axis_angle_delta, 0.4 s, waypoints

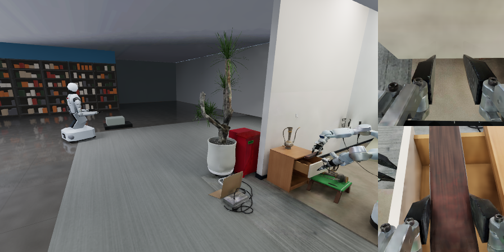R 592 122 478, 2 71 -71, 100 -3 0, 40. L 478 234 371, 67 -4 -75, -6 -100 0, 30. Camera -285 2298 1271, 83 -50 -24, -51 -86 0

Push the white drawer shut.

right position: -7.6 -11.4 -0.4; rotation: -0.09 0.13 0.99 2.1; gripper: 0.0
left rotation: 0.19 0.88 -0.44 0.1; gripper: 3.0
